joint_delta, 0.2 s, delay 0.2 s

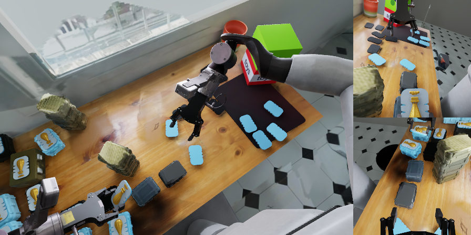R joints 85 45 -95 -83 54 8 73, 373 -52 193, -35 71 -61, 93 35 -12, 69. L joints -89 93 111 -109 -62 9 -64, 283 216 171, 0 -86 -51, -94 -18 30, 49. Camera 181 80 772, 37 -21 -90, -48 -88 1

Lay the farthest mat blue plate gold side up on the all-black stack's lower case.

R539432432545402392502501 L490461484528657513495479
